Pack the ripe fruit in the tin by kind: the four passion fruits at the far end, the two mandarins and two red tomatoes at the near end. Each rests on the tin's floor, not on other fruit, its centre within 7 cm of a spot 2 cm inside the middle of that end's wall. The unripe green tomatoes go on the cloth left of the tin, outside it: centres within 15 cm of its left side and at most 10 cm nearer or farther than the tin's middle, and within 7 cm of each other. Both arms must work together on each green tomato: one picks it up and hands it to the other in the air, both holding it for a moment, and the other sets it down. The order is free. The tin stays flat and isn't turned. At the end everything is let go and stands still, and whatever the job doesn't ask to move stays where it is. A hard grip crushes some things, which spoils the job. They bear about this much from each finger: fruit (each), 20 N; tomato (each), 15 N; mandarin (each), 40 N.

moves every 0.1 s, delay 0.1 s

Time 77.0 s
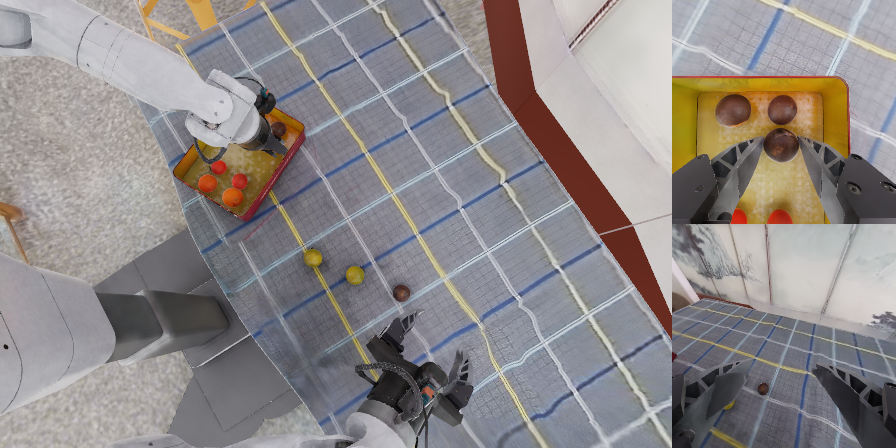C578 R539659242557556561573500432079e433657193 L462717340512597519585500447043e386620350

hold
hold
hold
hold
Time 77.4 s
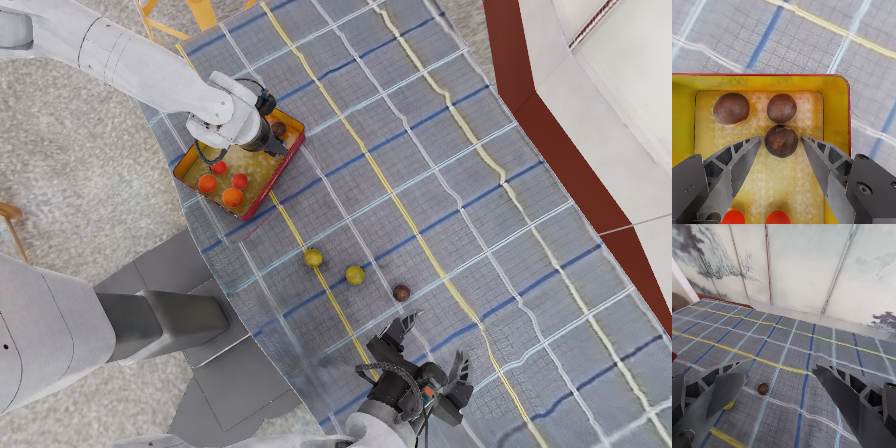C578 R539659242557556561573500432079e433657193 L463717340512597519585500447049e387620350

L499489500
L499478500
L507462495500502498500
L511453490500504497500
L518463481501507496500
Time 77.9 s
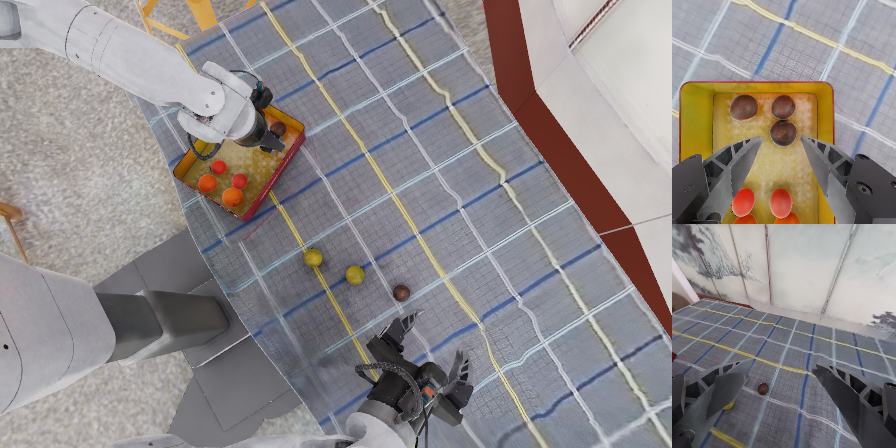C578 R539659242557556561573500432079e433657193 L463705338513597519584499445049e386617352

L522478475501508496500
L522485470500508496500
L513490483501505497500
L514496482501506497500
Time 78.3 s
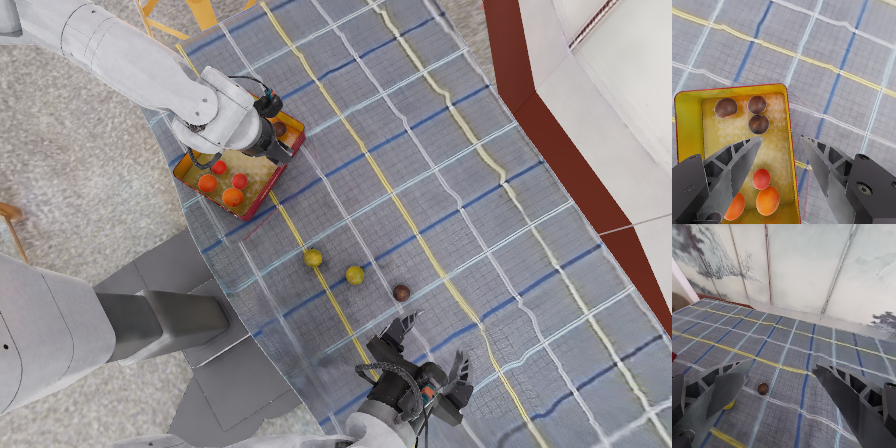C578 R539659242557556561573500432079e433657193 L470698330519596518579496438049e389616352

L518499475501508496500
L522499468500509496500
L514499480500506498500
L515499480501506497500
